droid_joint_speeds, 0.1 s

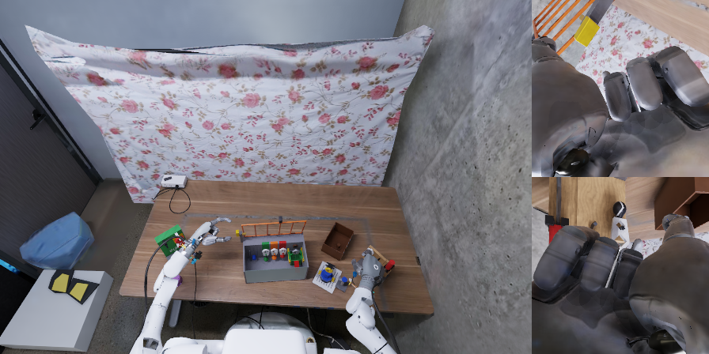R joints -94 -51 6 -141 -6 -57 -25, 457 -409 150, 54 3 -84, -48 83 -28, 37, tips -55 -137 235, -50 -183 235, -22 -137 133, -3 -139 130, 16 -145 125. L joints 63 38 0 -93 -14 -26 -21, 527 184 249, 9 -93 -34, 100 10 0, 72, tips -85 123 222, -85 208 221, -35 144 124, -15 144 123, 4 153 118. Camera -81 -19 1332, 65 3 -76, 3 -100 -2

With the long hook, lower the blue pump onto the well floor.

[-0.43, 0.52, 0.29, 0.04, 0.01, 0.68, -0.39, 0.58, 0.000, 0.000, 0.000, 0.000, 0.000, 0.000, 0.000, 0.000, 0.000, 0.000, 0.000, 0.000, 0.000, 0.000, 0.000, 0.00, 0.00, 0.00, 0.00, 0.00, 0.00, 0.00, 0.20, 0.000, 0.000, 0.000, 0.000, 0.000, 0.000, 0.000, 0.000, 0.000, 0.000, 0.000, 0.000, 0.000, 0.000, 0.000]
